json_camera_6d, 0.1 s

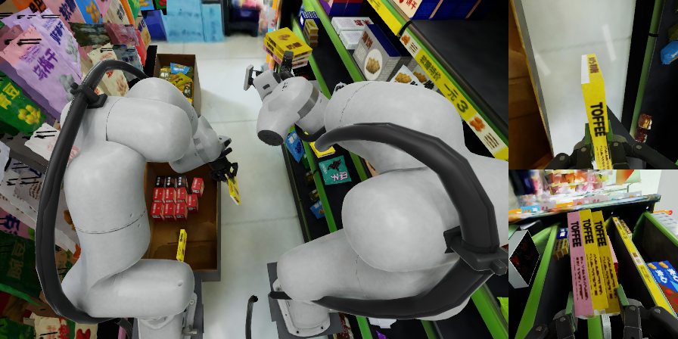R 111 -357 808, 21 -81 54, 6 -54 -84, 49. L -105 54 1075, 32 67 67, 94 -32 -13, 17. Camera 1383, 6 -54 -84
{"right": {"position": [0.111, -0.357, 0.808], "rotation": [-0.976, -0.209, 0.060, 0.064, -0.544, -0.837], "gripper": 0.049}, "left": {"position": [-0.105, 0.054, 1.075], "rotation": [-0.130, -0.668, 0.733, 0.939, -0.321, -0.126], "gripper": 0.017}}

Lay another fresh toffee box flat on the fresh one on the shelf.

{"right": {"position": [0.111, -0.357, 0.808], "rotation": [-0.976, -0.209, 0.061, 0.064, -0.544, -0.837], "gripper": 0.010}, "left": {"position": [-0.076, 0.034, 1.077], "rotation": [-0.109, -0.672, 0.733, 0.899, -0.381, -0.215], "gripper": 0.000}}
